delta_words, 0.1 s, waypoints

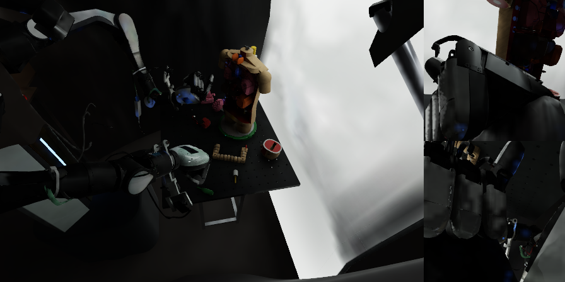R -91 557 320, -44 84 32, -72 -11 -69, 35, tips 51 109 75, 54 49 79, 28 80 14, 41 79 -2, 54 79 -14. L -39 491 767, 70 12 70, 71 -26 -66, 53, tips 37 -114 76, 38 -35 79, 23 -73 15, 37 -72 0, 52 -72 -12. Camera 630, -1 76 65, 100 2 0

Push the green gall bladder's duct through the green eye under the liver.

R right 21 down 8 near 1 tipnear 4 ccw 8 tipright 9 close 3t500499500i500502500 L up 1 near 1 tipaway 0 open 3t500501500i500500500l500500500
